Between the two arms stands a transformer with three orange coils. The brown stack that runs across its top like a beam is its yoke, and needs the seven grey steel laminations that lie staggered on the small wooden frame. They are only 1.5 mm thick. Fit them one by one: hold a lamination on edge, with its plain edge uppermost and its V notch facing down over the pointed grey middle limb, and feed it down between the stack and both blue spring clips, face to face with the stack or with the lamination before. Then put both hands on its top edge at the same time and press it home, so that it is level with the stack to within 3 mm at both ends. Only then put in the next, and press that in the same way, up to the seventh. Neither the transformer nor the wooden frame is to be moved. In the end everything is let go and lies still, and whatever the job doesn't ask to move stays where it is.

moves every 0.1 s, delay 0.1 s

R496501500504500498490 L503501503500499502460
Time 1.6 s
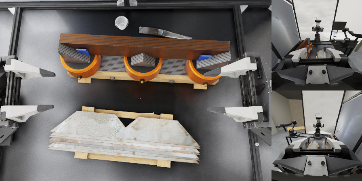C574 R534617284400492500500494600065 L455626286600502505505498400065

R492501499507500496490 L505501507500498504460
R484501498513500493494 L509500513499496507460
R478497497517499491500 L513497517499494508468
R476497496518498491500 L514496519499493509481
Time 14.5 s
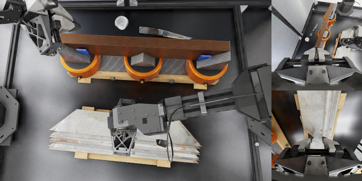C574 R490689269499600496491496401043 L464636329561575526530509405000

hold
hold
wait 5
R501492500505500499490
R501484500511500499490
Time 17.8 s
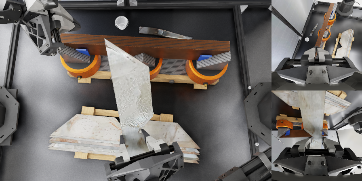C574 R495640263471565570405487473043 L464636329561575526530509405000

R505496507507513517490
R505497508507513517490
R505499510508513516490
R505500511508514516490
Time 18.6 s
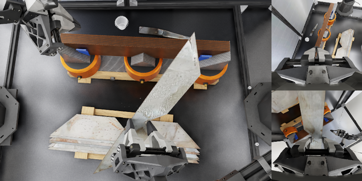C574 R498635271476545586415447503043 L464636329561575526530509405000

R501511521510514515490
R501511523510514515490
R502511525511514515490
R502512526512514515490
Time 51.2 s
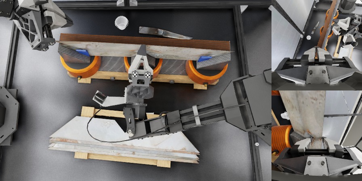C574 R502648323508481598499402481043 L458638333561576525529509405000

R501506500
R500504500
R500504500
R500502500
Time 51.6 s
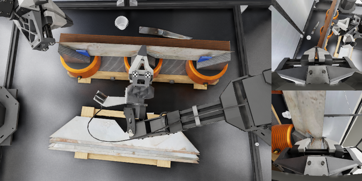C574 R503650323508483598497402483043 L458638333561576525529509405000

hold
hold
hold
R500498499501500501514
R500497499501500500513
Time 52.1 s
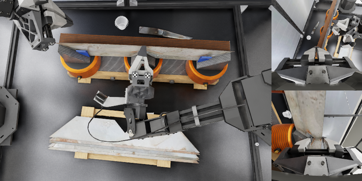C574 R503650323508482598496402483045 L458638333561576525529509405000

R506493493496499501509
R512489488491499501500
R522479490489499503500
R529472494490498504500
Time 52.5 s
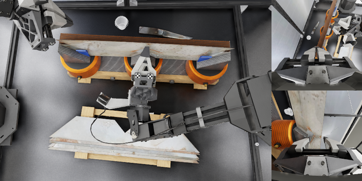C574 R506650321508488599494401488055 L458638333561576525529509405000

R534470499491499504500
R526476500494499504500
R526479500494499503500 L500501498
R530479501493499503500 L500501497
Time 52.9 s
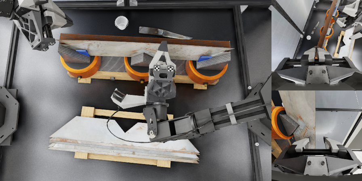C574 R516642321508497600495400498055 L458638333561576525529509405000

R535476501492499503500 L500503495
R525482501494499503500 L500503494
R526486501494499503500 L500504492
R531487502493498503500 L500505491
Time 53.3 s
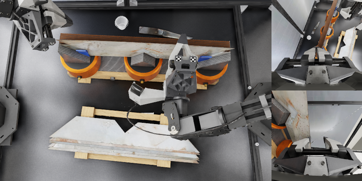C574 R527636321508505600496400506055 L458638333560575526530509405000

R536485503491498503500 L500505490
R524489502494499502500 L500505492
R526492503497499502500 L500505491
R531493504 L500506490
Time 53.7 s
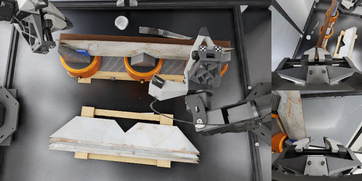C574 R538633323508513599497401513055 L458639332560575526529509405000

R523494503 L500505491
R517496503 L500505490
R517497503 L499506490
R515500503 L499507488
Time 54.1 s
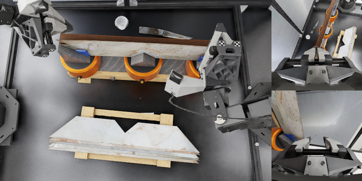C574 R547631324507514599498401514055 L458640330561575526530509405000

R510502502 L499507487
R505506501 L500510490
R502508500 L500513493
R500512500 L500517496
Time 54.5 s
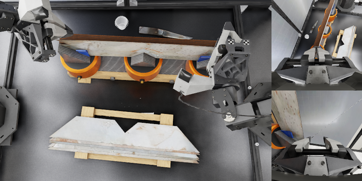C574 R551632325507514599497401514055 L457642328561575526529509405000

R498515499 L500519495
R497518499 L500521495
R497518499 L500523496
R497513499 L501517495
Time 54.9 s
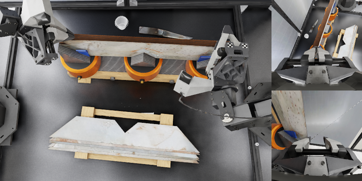C574 R552637325507514599499401514055 L457646328561574527530509405000

R497512499 L500517495
R496512499 L500517496
R497512499 L500518496
R497511499 L500516496
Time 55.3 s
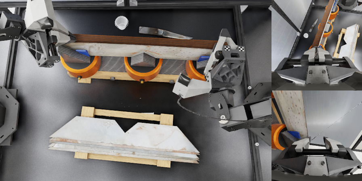C574 R552640325507514599499401514055 L457649328561574527530509405000

R497511499 L500515496
R497510499 L500514495
R498509499 L501513495
R498509499 L502514495
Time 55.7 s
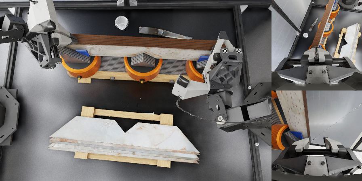C574 R551643325507514599499401514055 L458653328561574527530509405000

R498507499 L502512495
R498507499 L501510495
R498506499 L499510494
R498506499 L499510494499502502500
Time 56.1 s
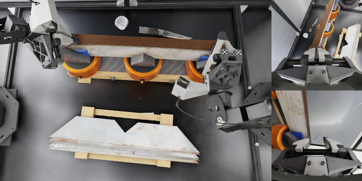C574 R551643325506513599499401513054 L458653328562574527530509405000

R498507499 L499510494499502502500
R498506499 L499510494498502502500
R498506499 L498510494498501503500
R498506499 L498508495
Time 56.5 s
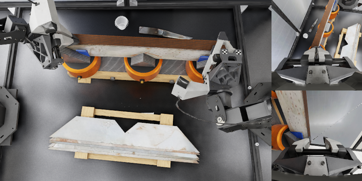C574 R551643325506513599499401513054 L459653328563573527530510405000

R498506499 L499507495
R498506499 L499508495
R498506499 L499507495
R498506499 L499506495
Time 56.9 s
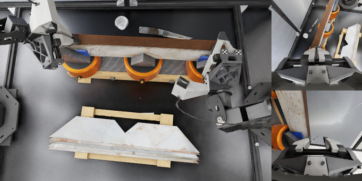C574 R551643325507513599499401513054 L459653328562573527530510405000

R498506499 L499507495
R498506499 L499508495
R498506499 L499508495
R498506499 L499506495
R498506499 L499507495
R498499493494500500500 L499503495
R497492486489500500500 L499497496
R495484477484498495500 L499489497
R491476472484495492500 L499481499
R490475472487492489500 L501473504
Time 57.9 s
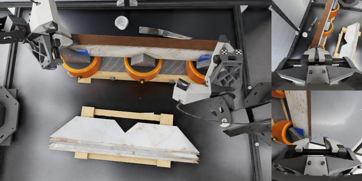C574 R551641320507525596491404526055 L458653327560576525529509405000

R489477473489490487500 L503465510501500497500
R487481475490488487500 L503461515502499496500
R485483476490487487500 L502461518503499496500
R484487477491485487500 L501466518503499496500
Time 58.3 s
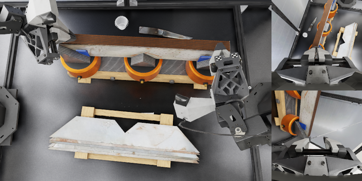C574 R548636312501538593468412536055 L458647328559578523527508404000

R483489478492485488500 L501472515502499497500
R482493479492484489500 L502479512502499497500
R481495480493483489500 L502484508502499497500
R479498480493482489500 L502488506502499497500
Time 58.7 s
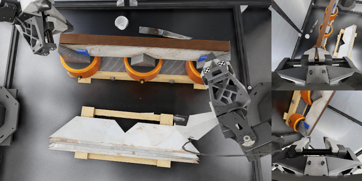C574 R543634304493547588445424536055 L458641331559577523527508404000

R478499480493482489500 L502488506502499497500
R477502481494482489500 L502488506502499497500
R476505481494482489500 L502488506502499497500
R475507482495481489500 L501490505
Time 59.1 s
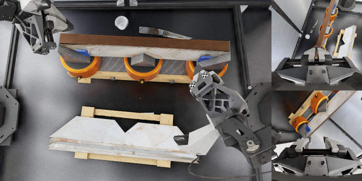C574 R537636299484554582428436528055 L458641332560577524527508404000

R475508482495481489500 L500493503
R474509482496481489500 L500495501
R474510483496481489500 L500497500
R474512483496481488500 L500497500
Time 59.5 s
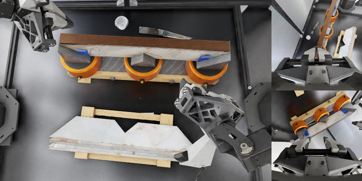C574 R530641292475563574412453510055 L458639333561576525528509404000

R474512485496482488500
R473513486496482488500
R473513487496483488500
R473513487497483488500
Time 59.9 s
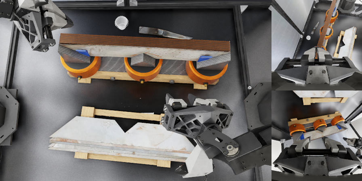C574 R522647286470570564405470489055 L458638333561575525528509405000

R474514487497483488500
R474514487496483488500
R474514487496483488500
R474514488496484487500
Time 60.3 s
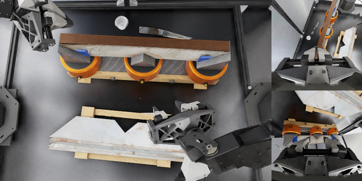C574 R515654281470577556406487468055 L458638333561575525528509405000

R474513488495484487500
R475514488495484487500
R475514488494484487500
R475513488494484488500
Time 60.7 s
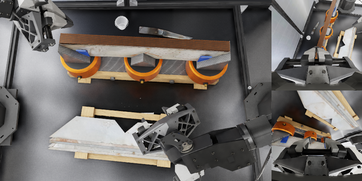C574 R508661277475585547414503449055 L458638333561575525528509405000

R476513489494484488500
R477513489494484488500
R477513490493484488500
R478513490493483489500
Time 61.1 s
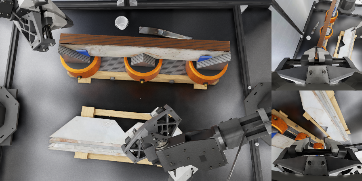C574 R502669272483591537429515431055 L458638333561575525528509405000

R479513491492483489500
R481513491492483490500
R482512492492483491500
R483512493491482492500
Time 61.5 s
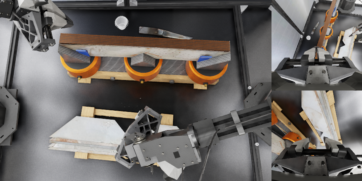C574 R497676269491596527450519416055 L458638333561575525528509405000

R483512493491482492500
R484513495491482493500
R486512496491483495500
R489506497493489498500
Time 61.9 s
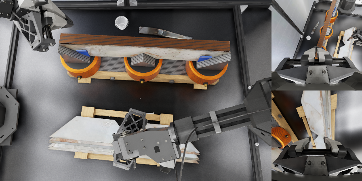C574 R494683266499599517474516405055 L458638333561575525528509405000

R489503498492492500500
R490501498492492501500
R490501500492493502500
R491501500493494502500
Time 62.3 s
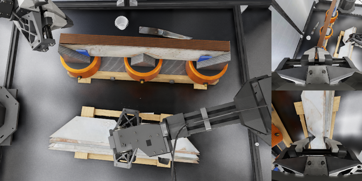C574 R493688265501600509486509401055 L458638333561575525528509405000

R492500500494495502500
R493501500493497502500
R494501500492499502500
R495501501493500502500
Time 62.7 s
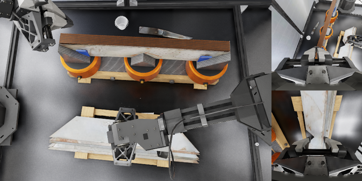C574 R491690265501600503492503400055 L458638333561575525528509405000

R496498502496500502500
R497496501
R498496500
R498495501
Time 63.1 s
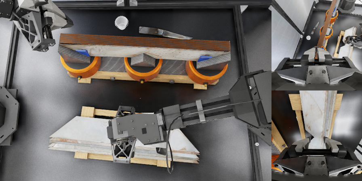C574 R491691265500600498492498400055 L458638333561575525528509405000

R498495501
R497495501
R498495501
R498496501
R498495501
R498495500
R498496499
R499496500
R499497500
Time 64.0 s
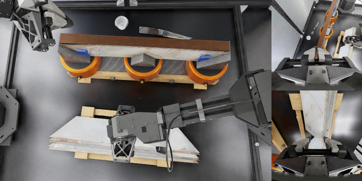C574 R490691265500600497492497400055 L458638333561575525528509405000

R499498500
hold
hold
R499503500499501500500
R498506500
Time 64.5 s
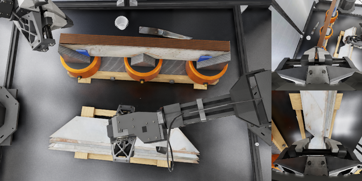C574 R490690265499600497492497400055 L458638333561575525528509405000

R498509500
R498510500
R499513500
R501515500
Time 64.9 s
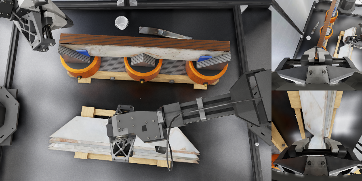C574 R489690265497600496491496400055 L458638333561575525528509405000

R501515500
R502516500
R503515500
R504513500
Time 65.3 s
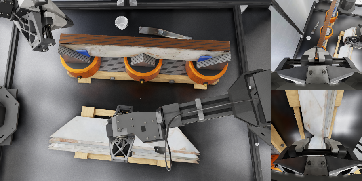C574 R488692265497600496491495400055 L458638333561575525528509405000

R504512500
R504512500
R504512500
R504512500
R504509500
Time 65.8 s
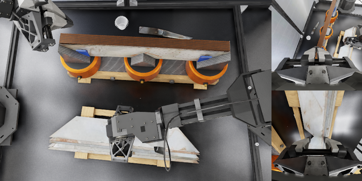C574 R488693265497600496491496400055 L458638333561575525528509405000

R503506500
R502504500
R502504500
R502504500
R501503500
R501503500
R502503500
R501503500
R501503500
R501503500
R501503500
R501503500
R501503500
R501503500
R501503500
R501502500500501500475
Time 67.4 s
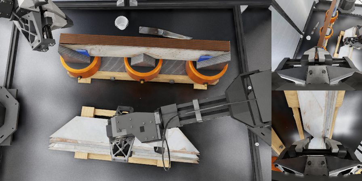C574 R489694265498600496491495400055 L458638333561575525528509405000

R501502500500501500475
R502503502501501499486
R502503503501500499488
R502503503501500499488
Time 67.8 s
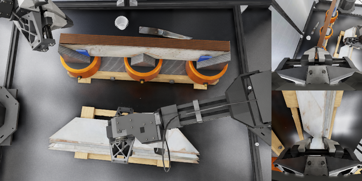C574 R489694264498600495491495401043 L458638333561575525528509405000

R502503504501500499488
R502500504
R502497503
R502488504506500499490
R502478504511501498490
R500465502517503499490
R497453497520504501490
R496448493518508505490
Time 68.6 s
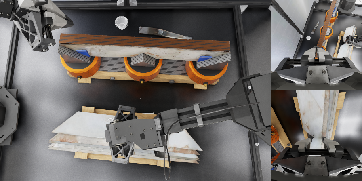C574 R491689267503599510488510401043 L458638333561575525528509405000

R496447492515513508490
R496447493512516511490
R495444494511517514490
R496444493510516517490
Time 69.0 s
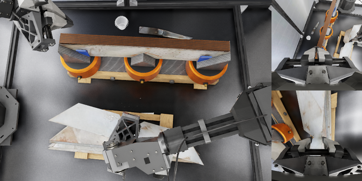C574 R492678265503596528470528409043 L458638333561575525528509405000

R497445492509516518490
R497446492508515519490
R498448493508515519490
R499451493508514520490
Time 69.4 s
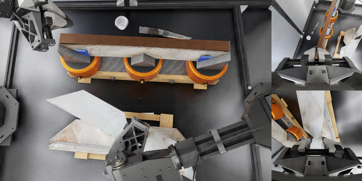C574 R492667264496592540447532421043 L458638333561575525528509405000

R499452493508514521490
R500454494507514521490
R501456495507514521490
R502458497506513522490
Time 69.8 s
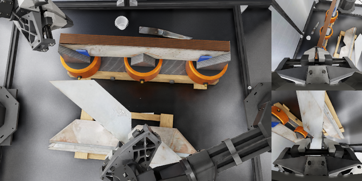C574 R492658263488585551428528437043 L458638333561575525528509405000

R502460498506513522490
R503464499506512522490
R504467500506512522490
R505469501506512522490
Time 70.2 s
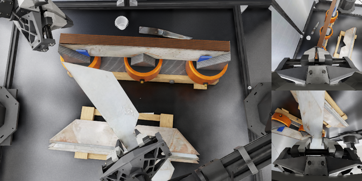C574 R493650263480577561413514453043 L458638333561575525528509405000

R505470503505513522490
R505472504505512522490
R504473505505512522490
R504475506505513522490
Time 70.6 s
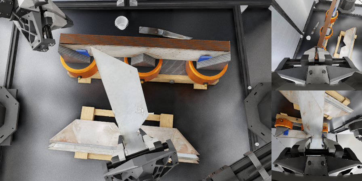C574 R494646264474567570405496469043 L458638333561575525528509405000

R505475507505513522490
R505476510505513522490
R505478510505513522490
R505479511505513522490
